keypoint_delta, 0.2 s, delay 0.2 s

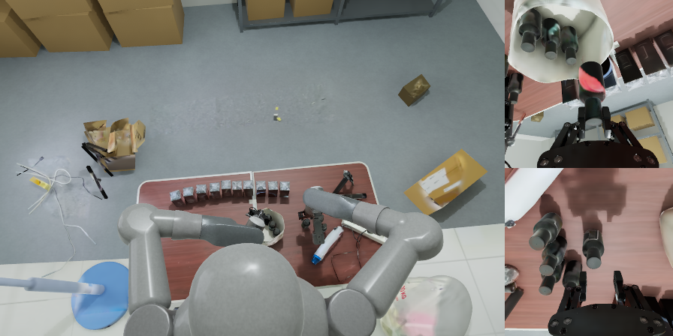R 214 1246 342, 0 100 1, -99 0 -13, 34. L 8 1150 330, 11 87 48, -89 -13 44, 20. Camera 1369, -2 90 43, 100 2 0

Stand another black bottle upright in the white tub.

R505503498507500499498500498 L500500500506500498495498504
